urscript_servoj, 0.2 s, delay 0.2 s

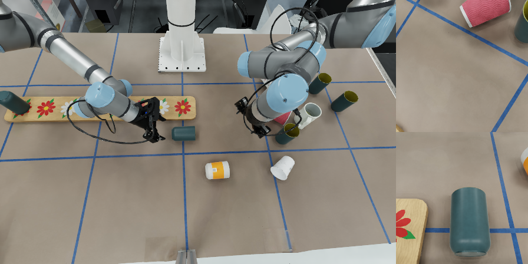R joints 40 -55 76 -35 127 -9, 514 -88 86, 3 56 -83, 100 -2 2, 88. L joints -53 -135 -89 -64 -135 -161, 546 232 199, -26 1 -97, 82 53 -21, 88. Camera 856 3 810, -41 7 -91, 6 100 5
servoj([0.7054, -0.9683, 1.3233, -0.6129, 2.2232, -0.1564]) # right
rq_move(0) # right
servoj([-0.9308, -2.3603, -1.5521, -1.1203, -2.3520, -2.8059]) # left
rq_move(0) # left

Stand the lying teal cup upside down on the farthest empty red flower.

servoj([0.6972, -0.9364, 1.2871, -0.5655, 2.2431, -0.1337]) # right
rq_move(1) # right
rq_move(1) # left
